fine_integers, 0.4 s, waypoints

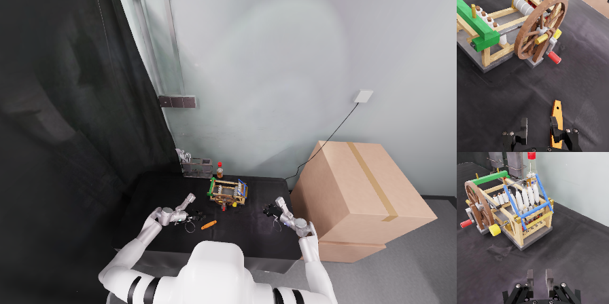R 504 -259 127, 63 65 -42, 72 -70 0, 17. L 442 150 70, 37 -71 -60, -72 -63 30, 33. Camera -54 -29 1213, 69 3 -73, 7 -100 3
50415,-25900,12718,-21526,-9156,-13857,1701,44152,15030,6984,22337,-8183,8725,3333

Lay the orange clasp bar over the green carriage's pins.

50425,-25929,12730,-21541,-9150,-13855,1705,38717,13345,5731,23243,-13083,8470,3426
